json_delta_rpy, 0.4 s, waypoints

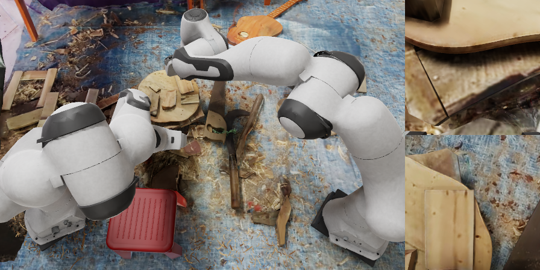R 486 76 181, -1 5 -100, 35 -93 -5, 69. L 261 184 75, 44 2 -90, -1 -100 -3, 60. Camera -234 14 1115, 45 1 -90, 5 -100 1

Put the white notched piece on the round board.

{"right": {"position": {"x": -56.0, "y": -130.3, "z": 65.6}, "rotation": {"roll": -1.1, "pitch": -1.7, "yaw": 0.4}}, "left": {"position": {"x": 35.9, "y": -20.8, "z": 67.1}, "rotation": {"roll": -0.6, "pitch": 0.4, "yaw": 7.4}, "grip": 0.69}}
